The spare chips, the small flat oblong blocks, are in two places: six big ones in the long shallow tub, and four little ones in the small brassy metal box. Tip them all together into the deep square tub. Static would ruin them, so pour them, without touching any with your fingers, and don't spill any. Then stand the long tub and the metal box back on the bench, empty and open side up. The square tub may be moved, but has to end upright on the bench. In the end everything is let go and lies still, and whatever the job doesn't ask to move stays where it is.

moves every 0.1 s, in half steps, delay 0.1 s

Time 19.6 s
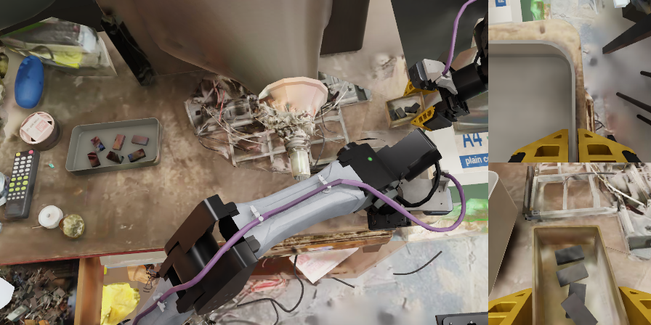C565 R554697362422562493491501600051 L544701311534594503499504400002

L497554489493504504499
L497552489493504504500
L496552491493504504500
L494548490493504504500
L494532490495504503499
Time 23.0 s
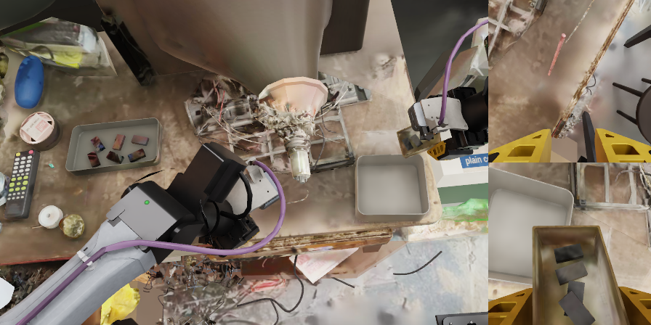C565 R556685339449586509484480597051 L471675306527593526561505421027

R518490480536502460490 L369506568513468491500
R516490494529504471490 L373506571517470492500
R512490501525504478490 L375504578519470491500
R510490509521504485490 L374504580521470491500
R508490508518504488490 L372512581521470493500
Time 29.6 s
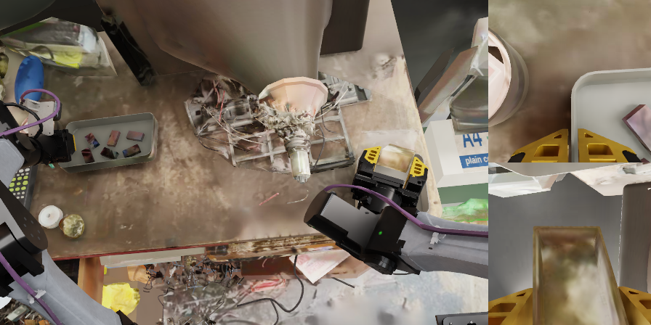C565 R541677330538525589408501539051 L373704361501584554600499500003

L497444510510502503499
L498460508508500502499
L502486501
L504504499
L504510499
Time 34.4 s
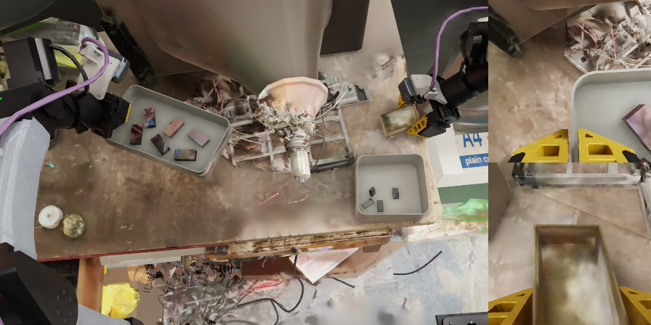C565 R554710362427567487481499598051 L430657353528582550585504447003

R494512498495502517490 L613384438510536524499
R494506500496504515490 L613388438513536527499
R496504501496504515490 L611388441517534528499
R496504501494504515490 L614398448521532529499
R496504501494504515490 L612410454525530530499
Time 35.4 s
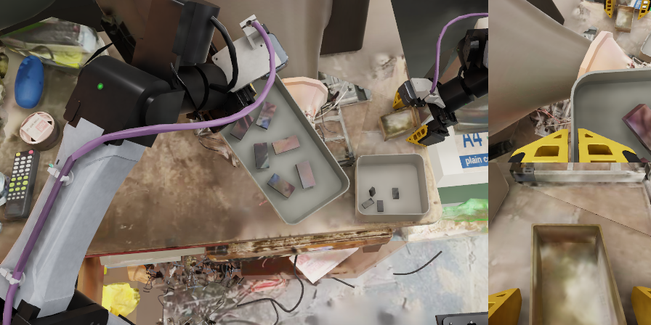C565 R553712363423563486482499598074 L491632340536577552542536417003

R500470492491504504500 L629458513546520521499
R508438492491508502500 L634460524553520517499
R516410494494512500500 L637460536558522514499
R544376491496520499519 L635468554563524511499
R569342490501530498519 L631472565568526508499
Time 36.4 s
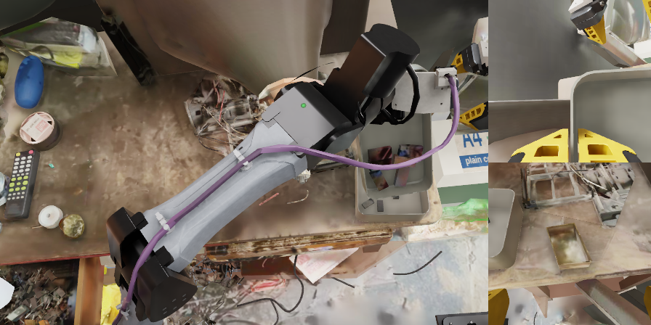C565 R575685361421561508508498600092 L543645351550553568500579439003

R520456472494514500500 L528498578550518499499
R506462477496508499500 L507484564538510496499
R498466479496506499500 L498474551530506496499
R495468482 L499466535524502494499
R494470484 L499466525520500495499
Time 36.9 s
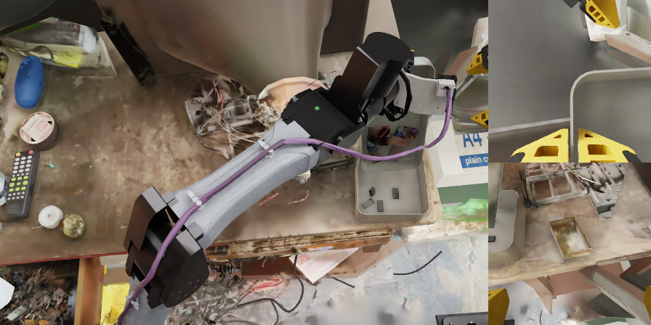C565 R578683359421561510512499599092 L546651359556543570494587452003

R494470484 L497470520516498496499
R494470484 L493474519513498497499
R495472486 L493476519511498499499
R496482491 L491476518511496499499
R499496496 L491478518509496498499
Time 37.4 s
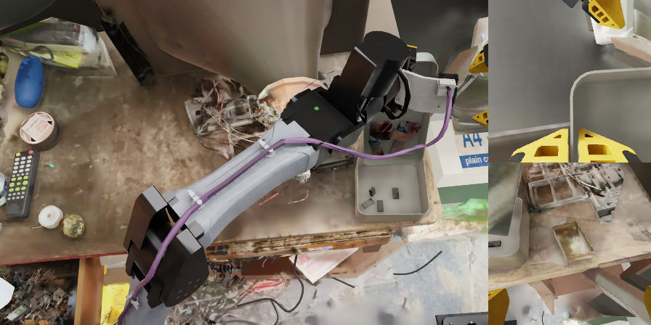C565 R578679358422561511514499599092 L547649360558541571494589454003

R499506498 L492480514509496498499
R500506500 L495484509507496498499
R500506500 L498488506
R500506500 L498492501
R500504500 L498496501
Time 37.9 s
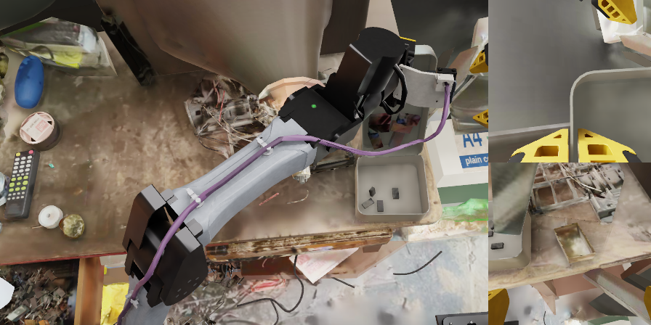C565 R578679357421561511514500599092 L547647362558537572495590457003

R500504500
R502504501
R502504501
R502504501
R500504500
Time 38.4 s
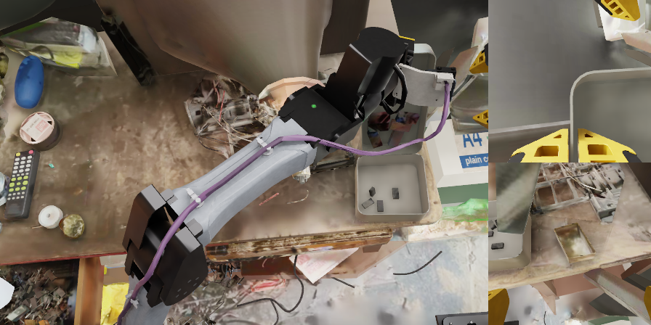C565 R578679357421561511514500599092 L546647362557537573495591458003

R500504500
R500504500
R502504501
R502504501
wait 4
L506474500512504495499
L515450500527506491499
L518448480538510492499
L519452462543514493499
L516452436547516494499
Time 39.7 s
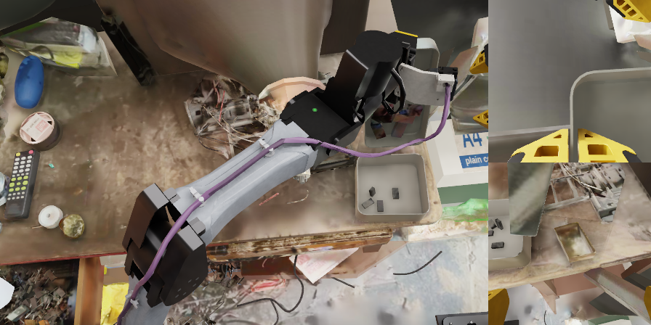C565 R578679357422561511514500599092 L548649362559530575495594467003

L516426419555518490499
L508410417556516484499
L501404421555514482499
L494416430553510481499
L489428435550506483499
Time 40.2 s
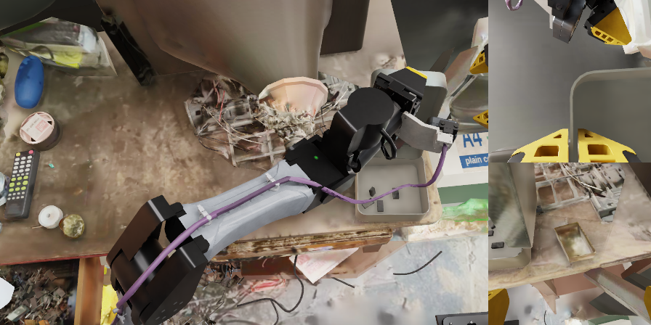C565 R578679357422561511514500599092 L550650348567512573492599490003

L486434436548504484499
L483432433548504484499
L482432431546502484499
L480434430546500484499
L480440430546498484499
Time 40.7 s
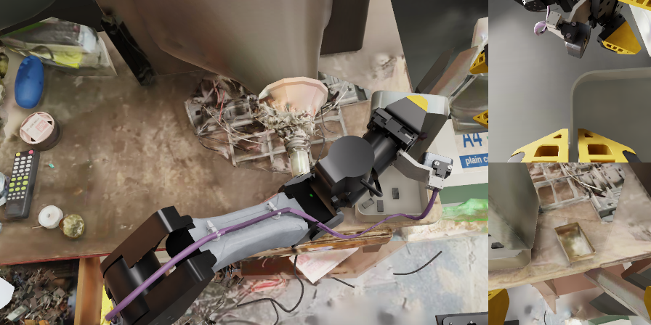C565 R578679357422561511514500599092 L549650338570494571496599512003

L477442432546498484499
L475446433546498484499
L477454433546498484499
L480470436541498486499
L486490438538498490499
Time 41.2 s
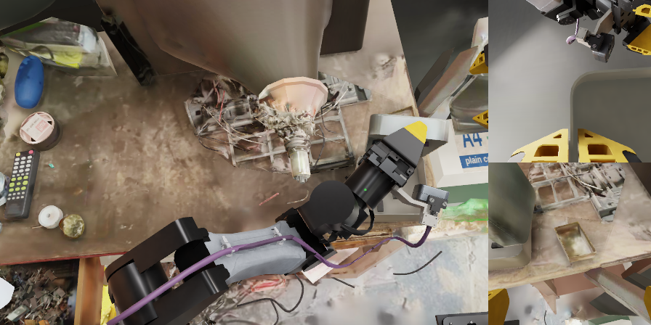C565 R578679357422561511514501599092 L546645326569473567503594535003

L494520453525500499499
L501544467512500508499
L503538480506500510499
L502526486504500507499
L503522488502500507499
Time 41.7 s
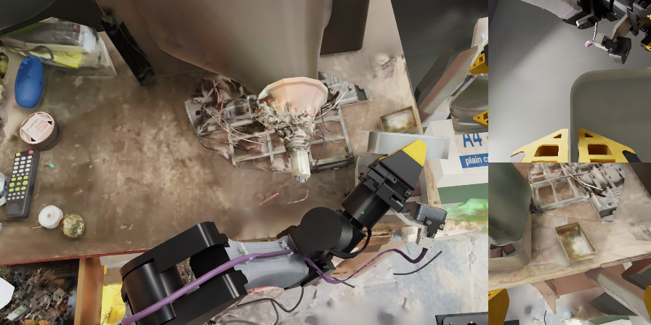C565 R578679357422561511514501599092 L545647321569465564505590544003

L503524490500500506499
L505528491500502508499
L505530491500502508499
L506526493500502508499
L506516493500502506499
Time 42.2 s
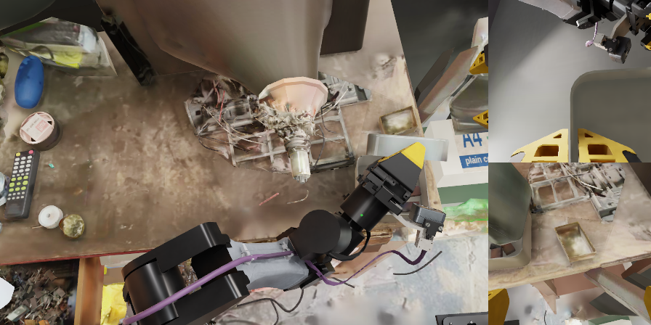C565 R578679357422561511514501599092 L545649320569466564503590544003

L503504497
hold
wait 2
L496500507488500497499
L492498512479498494499
L477478523465498484499
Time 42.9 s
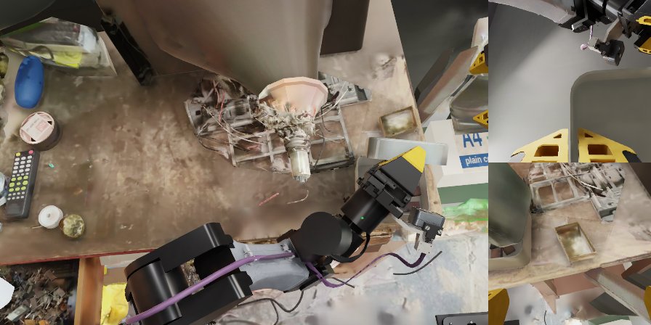C565 R578679357422561511514501599092 L546650320570467564502590543003

L460452531453496475499
L439416539440492463499
L425392546432488452499
L410396554427486449499
L406414561424484450499
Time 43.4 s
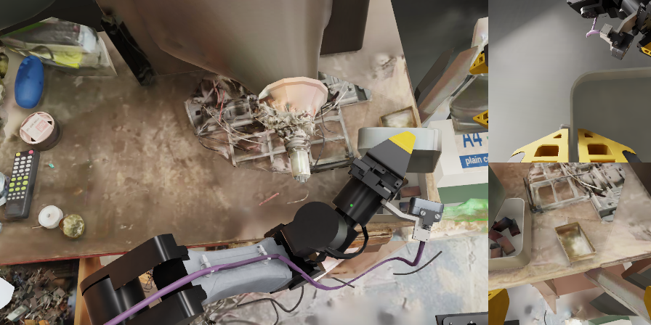C565 R578679357422561511514501599092 L538637323564475573520597515003

L404428563424484452499
L401428560424484450499
L389428557425484448499
L377430555427484447499
L363444552429482449499
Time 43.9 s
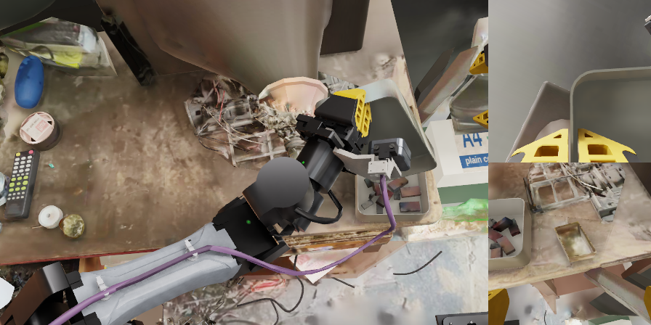C565 R578679357422561511514500599092 L519624334551493585546586479003

L358456548429482449499
L354472541430484452499
L351480536430486452499
L345492528434486453499
L345500522438486454499
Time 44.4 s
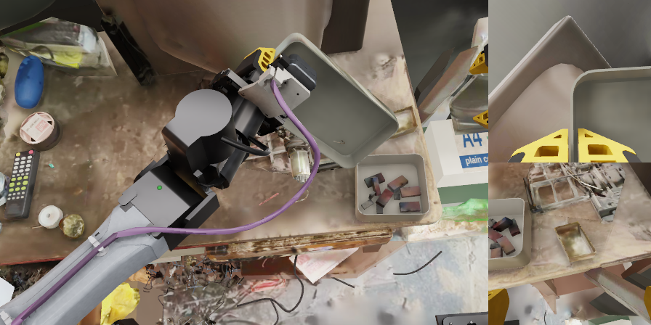C565 R578679357422561511514500599092 L489619347538515591571559461003

L345514511443486459499
L349522506448486463499
L352532501453486466499
L355536498457486469499
L360542497460484472499
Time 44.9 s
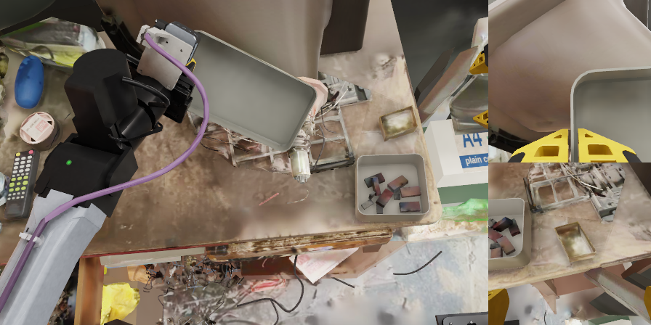C565 R578679357422561511514500599092 L454629355526539588586533460003

L366546498464484473499
L373560502465484478499
L375576509466482480499
L379586510467482483499
L379590508469482485499
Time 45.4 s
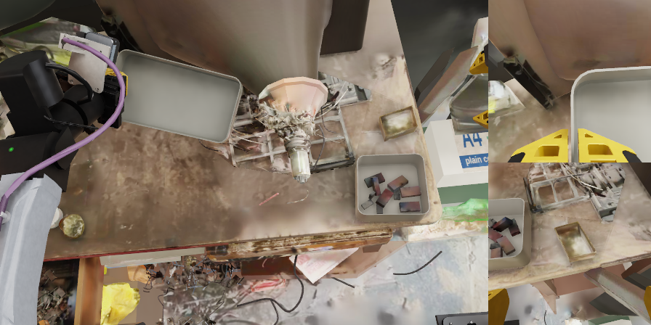C565 R578679357422561511514500599092 L424645359515555582595516471003

L382598507470482488499
L382604505470482490499
L384606506472484490499
L384604506474484491499
L383600509477482492499
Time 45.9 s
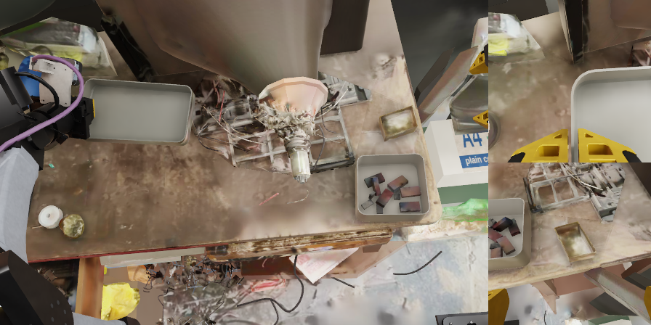C565 R578679357422561511514500599092 L399671360507572569599506485003

L384594514483482495499
L390592515486484496499
L391594518490484499499
L406586516494486500499
L421578516498488501499
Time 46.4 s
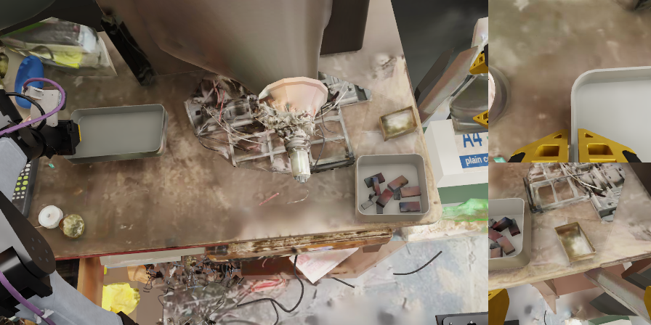C565 R578679357422561511514500599092 L379697361503582557600500496003

L446558514501492502499
L463546515505494504499
L474530512505496504499
L482528503
L489530493
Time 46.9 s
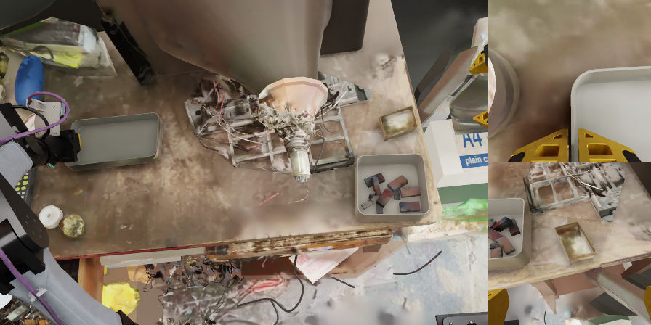C565 R578679357422561511514500599092 L374707364500581559600502498003

L495532486495496496499
L495524486495496496499
L493516488495498496499
L495512488495498495499
L495512488495498495499
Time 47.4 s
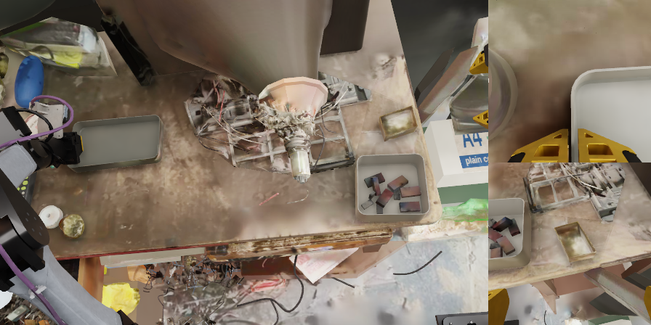C565 R578679357422561511514500599092 L374710364499581559600502498003

L495512488495496495499
L495510488495498495499
L495510488497498495499
L497508489497498495499
L500506492
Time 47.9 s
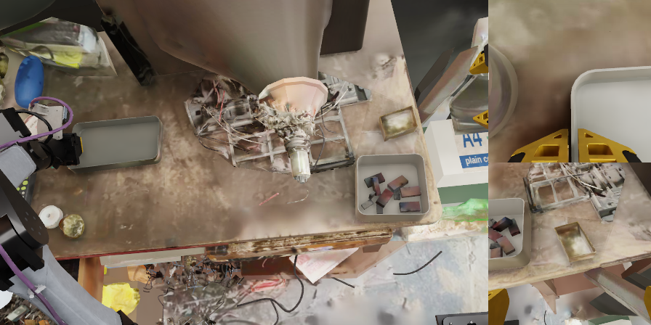C565 R578679357422561511514500599092 L373711363500581558600501499003

L504504495
L505504495
L505504495
L505504495
L505504495
L505504497
L505504497
L505504497
L505504497
L503502497
L502502499
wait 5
L502502499498500499525
L502502499498500499525
L499498502499500502518
L493490509505500505500
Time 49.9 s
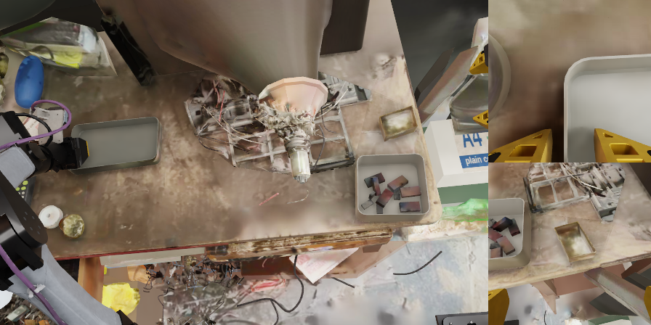C565 R578679357422561511514500599092 L374712361502583556600498499026

L493490509503500505500
L495492509
L497484503501500502500
L499476496499500502500
L498446491
L499414487
L499380481501500502540
L493350479507500506540
L486352475510500509540
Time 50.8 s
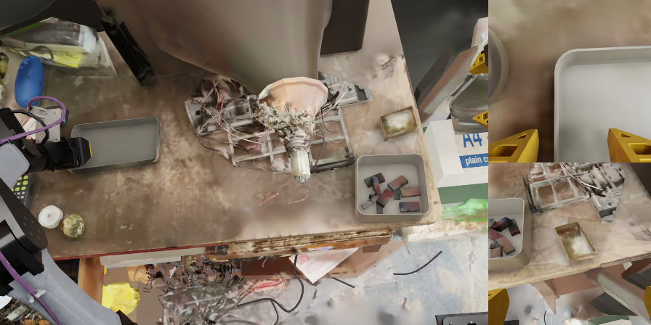C565 R578679357422561511514500599092 L375704358504585553600496499065

L486374467510500509529
L490412468507500506519
L494436476505502504506
L497452487505502504500
L497456495507502504500
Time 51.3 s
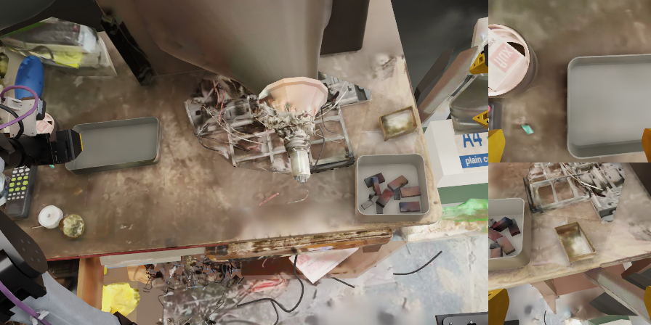C565 R578679357422561511514500599092 L374692353502585553600497500093

L496454501511502507500
L493452504512502508500
L493452504512502508500
L493452504511502507500
L493458504511502507500
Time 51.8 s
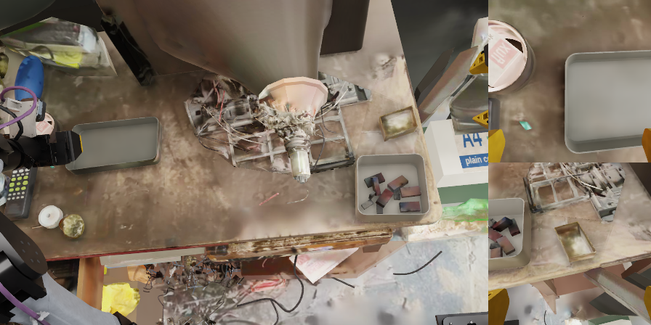C565 R578679357422561511514500599092 L374689353502584555600498500093

L495474503507500506500
L497490503
hold
hold
hold
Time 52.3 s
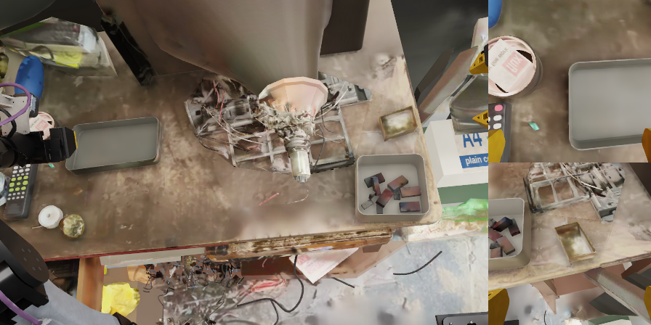C565 R578679357422561511514500599092 L373686353501582557600500499093

hold
hold
hold
hold
hold
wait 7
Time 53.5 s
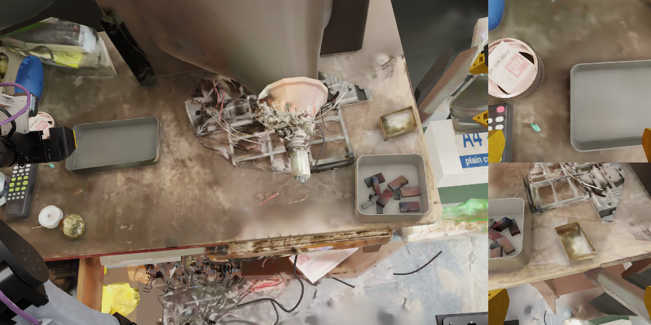C565 R578679357422561511514500599092 L373685354500582558600501499093

hold
hold
hold
hold
hold
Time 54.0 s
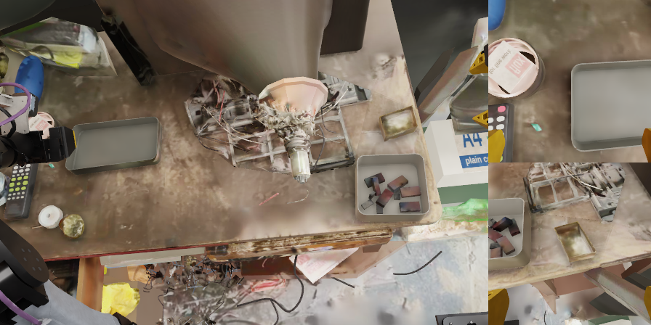C565 R578679357422561511514500599092 L373685354500582558600501500093

hold
hold
hold
hold
hold
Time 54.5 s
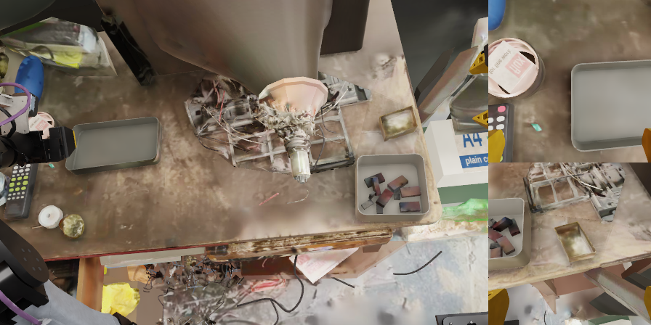C565 R578679357422561511514500599092 L373685354500582558600501500093

done
